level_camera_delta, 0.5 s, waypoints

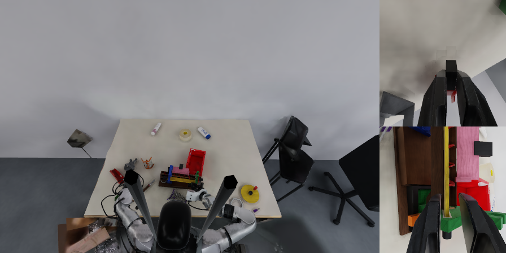R 26 929 339, -50 50 71, 15 -76 64, 16. L -420 1033 376, -64 76 13, -61 -40 -68, 10. Camera 1061, 1 76 65, 100 -1 0

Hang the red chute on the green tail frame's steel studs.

R500500500500500500501 L501486500500500500490
